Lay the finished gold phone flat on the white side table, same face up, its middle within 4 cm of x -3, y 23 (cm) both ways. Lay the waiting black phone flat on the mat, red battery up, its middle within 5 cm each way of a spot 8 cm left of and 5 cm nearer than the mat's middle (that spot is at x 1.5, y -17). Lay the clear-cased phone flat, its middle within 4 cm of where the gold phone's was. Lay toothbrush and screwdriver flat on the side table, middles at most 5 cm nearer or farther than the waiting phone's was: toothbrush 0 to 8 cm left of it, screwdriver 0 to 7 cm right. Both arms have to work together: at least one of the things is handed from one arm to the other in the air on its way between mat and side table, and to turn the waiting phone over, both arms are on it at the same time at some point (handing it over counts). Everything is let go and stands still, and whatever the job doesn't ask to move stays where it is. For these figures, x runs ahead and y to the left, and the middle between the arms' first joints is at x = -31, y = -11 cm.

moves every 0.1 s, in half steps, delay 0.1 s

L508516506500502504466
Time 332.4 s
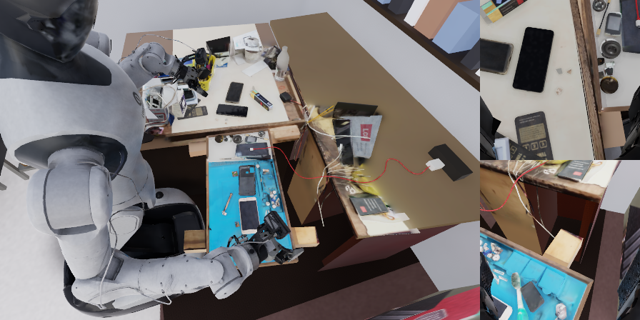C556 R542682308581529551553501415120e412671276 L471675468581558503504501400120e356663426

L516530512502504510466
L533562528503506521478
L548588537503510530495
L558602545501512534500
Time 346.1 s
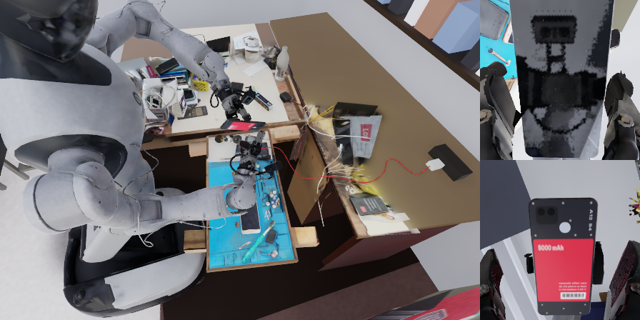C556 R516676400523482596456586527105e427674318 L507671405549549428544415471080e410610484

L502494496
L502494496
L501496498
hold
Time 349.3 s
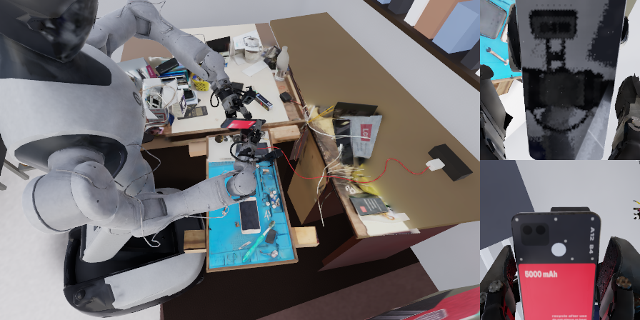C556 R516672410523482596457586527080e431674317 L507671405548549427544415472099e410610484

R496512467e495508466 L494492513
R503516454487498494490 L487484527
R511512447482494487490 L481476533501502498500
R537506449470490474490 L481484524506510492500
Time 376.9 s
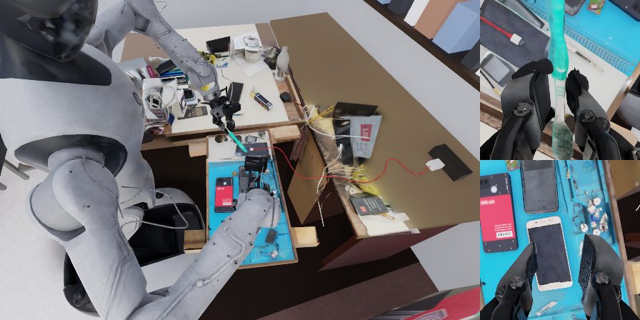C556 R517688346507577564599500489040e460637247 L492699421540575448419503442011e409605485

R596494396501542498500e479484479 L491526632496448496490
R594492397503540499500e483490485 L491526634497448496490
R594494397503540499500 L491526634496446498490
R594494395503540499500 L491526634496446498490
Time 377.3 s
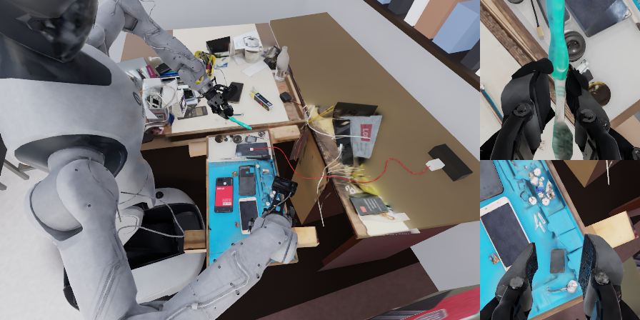C556 R538687324527575560591500459040e456633242 L491704451561572467451502413011e395605487

R584492408503536499500 L491526636497446496490
R576492419503532499500 L493524635497448496490
R548490452501520498500 L494528624499452497490
R527492478501510498500 L494532615499456497490
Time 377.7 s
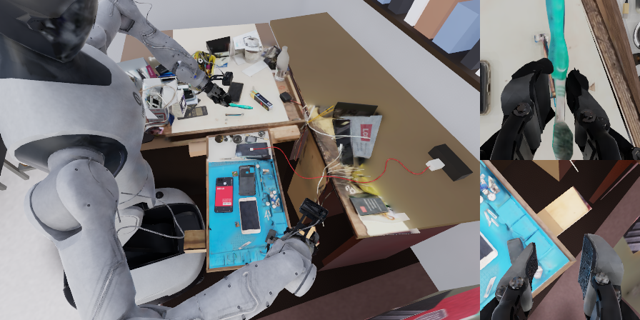C556 R553687307540575553580501439040e456631242 L490708478571569491488500401011e391607488

R510494494 L495548573499470497490
R506496496 L498558544500484500490
R504496500 L497564514
R504496500 L497560505
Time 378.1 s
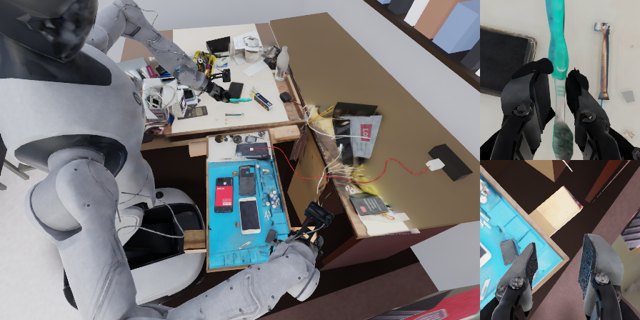C556 R555686305541575552578501437040e457631242 L490718492573568504507499400011e395611487

R503494499 L496546498
R503496499 L498528499
R503496499 L500514500
L501508498
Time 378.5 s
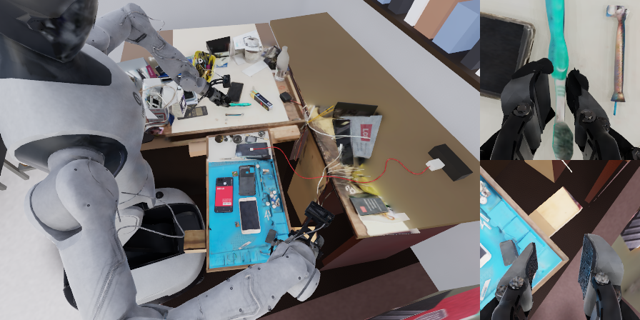C556 R555686305542574552578501437040e457631242 L489725492572569505507500400011e399615485

L501504498
hold
L501502498500500500521
L501502498500500500522
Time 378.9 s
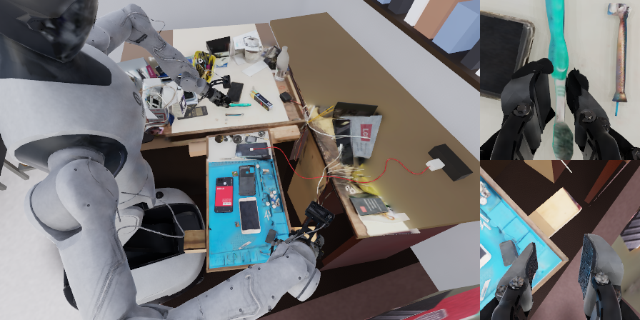C556 R555686305542574553578501437040e457631242 L489726492572569505507500400012e400616485

L501502498500500500517
hold
hold
hold
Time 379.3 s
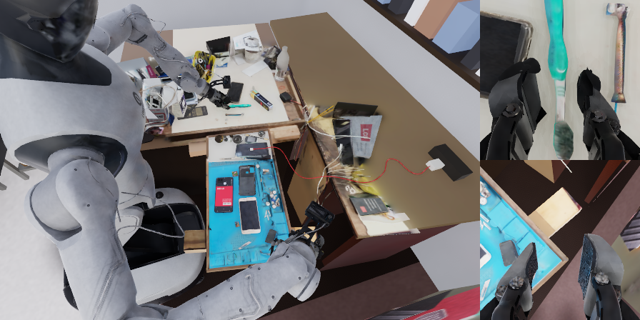C556 R555686305542574552578501437040e457631242 L489726492572569505507500400031e399615485

hold
L500482500
L500464500
L505438485501504498500
L510426467501510498500
L519438422503522499540
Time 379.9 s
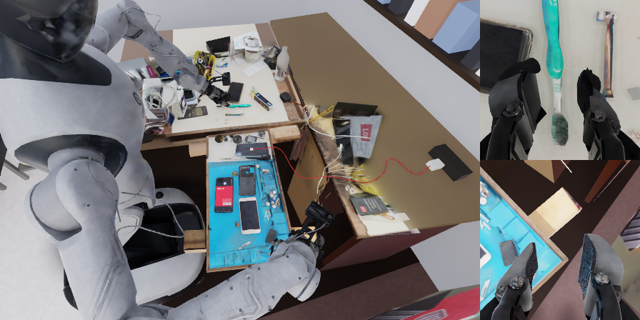C556 R555686305542574552578501437040e457631242 L489719490572569503504500400031e396612487

L523454391504530500540
L524474367504536502540
L524484367506536501532
L524492362505538503520
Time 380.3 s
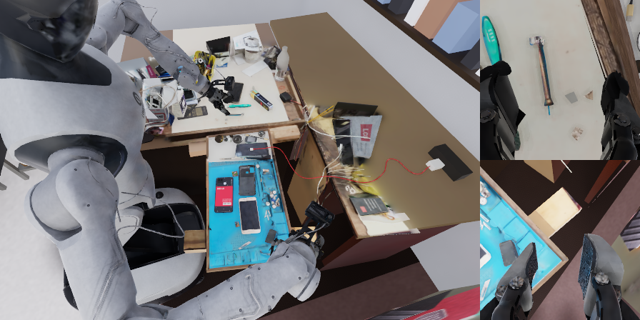C556 R555686305542574552578501437040e457631242 L493711469571570491483504402080e396608487

L522494361505538503508
L523494364505538503500
L521496363505538503500
L523496364506538501500
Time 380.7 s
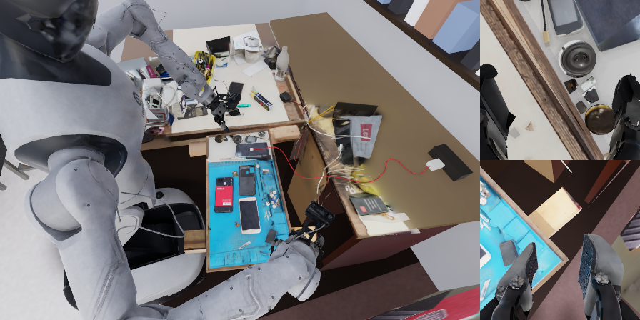C556 R555686305542574552578501437040e457631242 L497711441564573476457508410094e406610485

L523496364505538503500
L522494366505538503500
L526494368506538501500
L526494368506538501500
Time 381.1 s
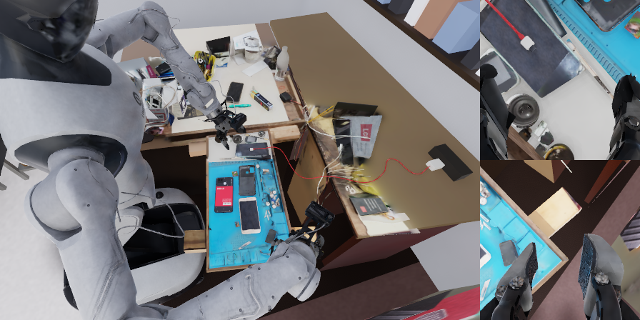C556 R555686305542574552578501437040e457631242 L500711414554575463435510425094e422612479

L524494367506538501500
L525494369506538501500
L525496369506536501500
L526496370506536501500
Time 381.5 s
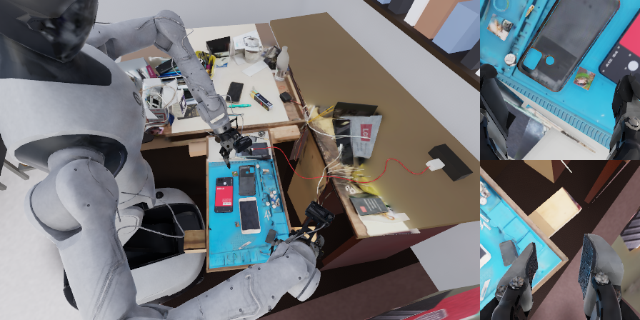C556 R555686305542574552578501437040e457631242 L504711387541578453417511446094e438614466

L525496369506538501500
L526496370506536501500
L526496370508536502500
L526516376506534501500
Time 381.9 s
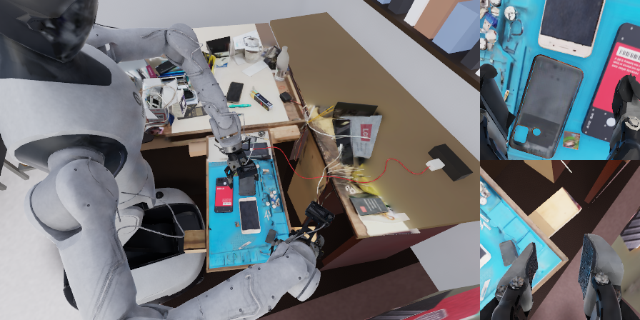C556 R555686305542574552578501437040e457631242 L508711360526581448405511471094e451617446

L525536383506532501500
L518540419504522500500
L514530449503512499500
L508518484
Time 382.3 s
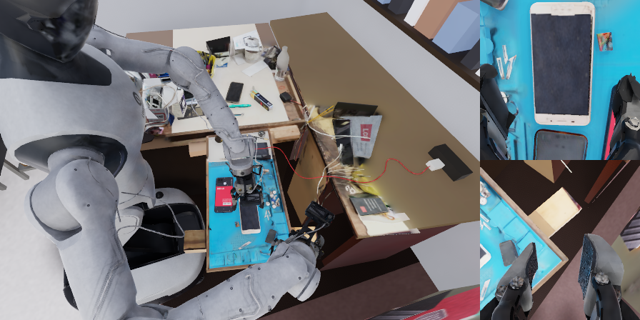C556 R555686305542574552578501437040e457631242 L511717339515583446401511490094e457622424

L503506495
hold
hold
hold
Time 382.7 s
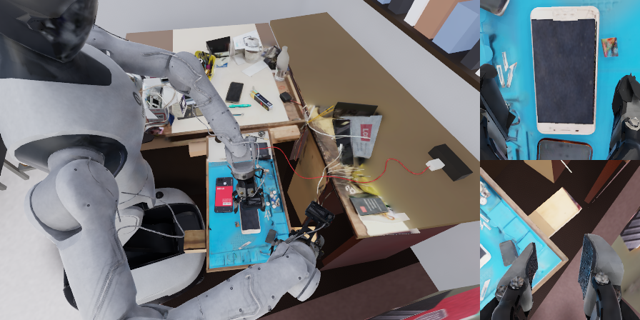C556 R555686305542574552578501437040e457631242 L512718338514583447401511491094e457623420

hold
L499504502
L499508502
L500512500
L500508500
L500508500
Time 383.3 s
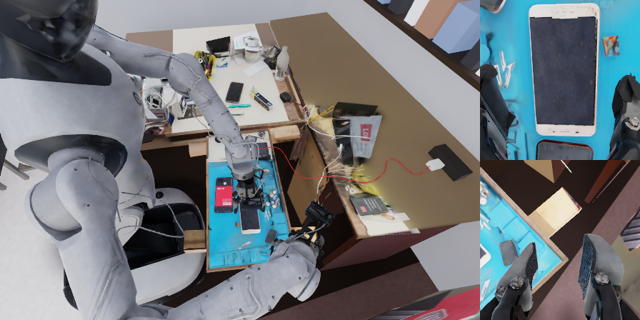C556 R555686305542574552578501437040e457631242 L512720338514583447401511492094e456624420

L502510501
L500512500
L500508500
L499508502
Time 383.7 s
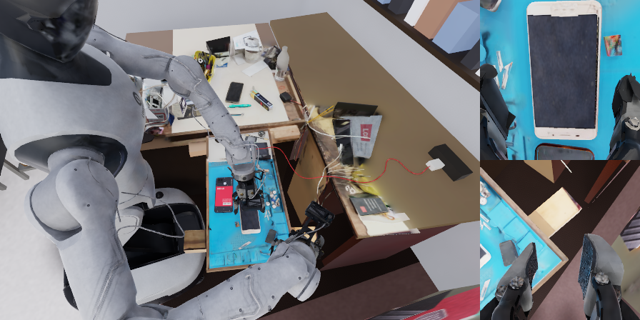C556 R555686305542574552578501437040e457631242 L512722338514583447401511492094e456625419

L500510500
L500512500
L500508500e493516501
L499508502e493516501
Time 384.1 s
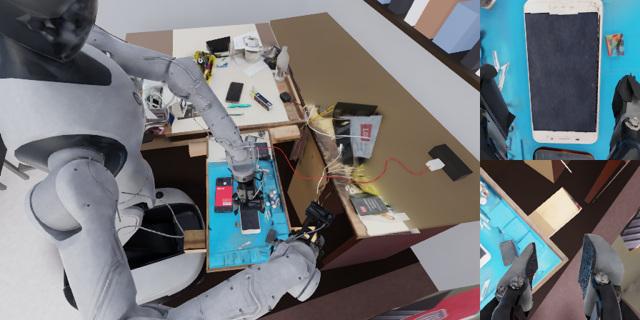C556 R555686305542574552578501437040e457631242 L512724338514583447401512492094e455627418

L500510500
L503512504
L500508500
L498508499
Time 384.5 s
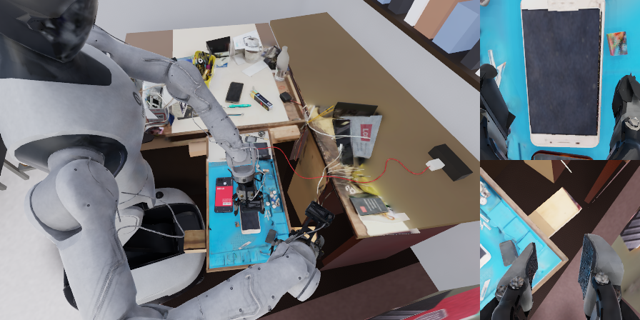C556 R555686305542574552578501437040e457631242 L512725339514583447401511492094e454629418

L500510500
L500508500
L500508500
L501510498
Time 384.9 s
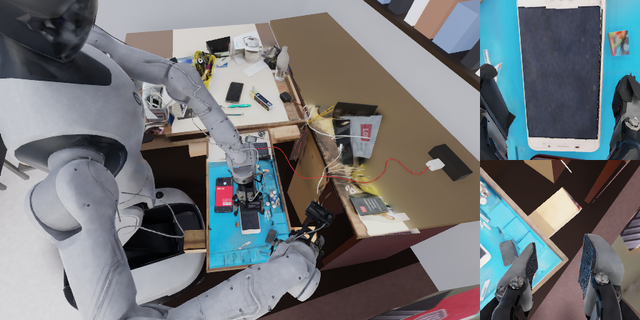C556 R555686305542574552578501437040e457631242 L512727339514583447401511491094e454630416

L500510500
L500510500
L500508500
L498508499
